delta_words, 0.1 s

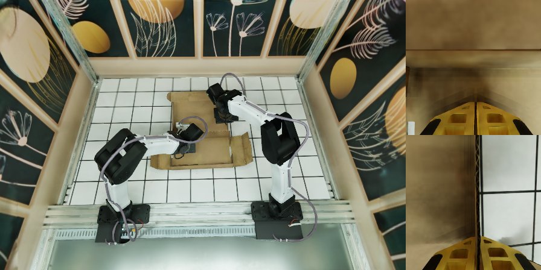R 120 861 568, 17 92 35, 98 -18 1, 1. L -76 935 468, -2 88 47, 100 0 4, 0. Camera 951, 1 87 49, 100 -1 0

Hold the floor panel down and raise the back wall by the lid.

R up 3 near 4 tipaway 4 cw 1 tipright 1 close 1 L left 1 down 4 near 3 tipnear 1
